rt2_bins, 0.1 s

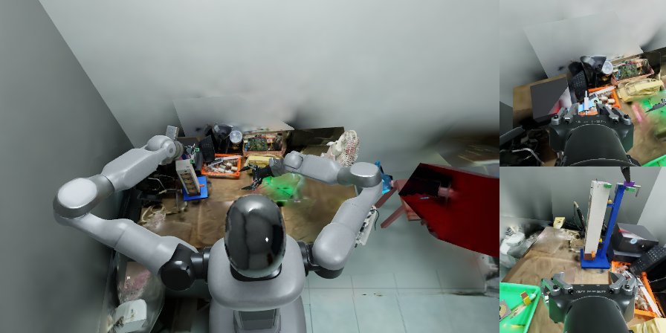R 481 44 184, 2 87 -50, 99 3 10, 92. L 576 255 345, 52 -21 -83, -32 -95 3, 36. Camera -193 9 1502, 49 -1 -87, -6 -100 -2

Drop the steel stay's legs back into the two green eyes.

0 128 128 128 128 128 128 24 129 128 126 128 128 128 168
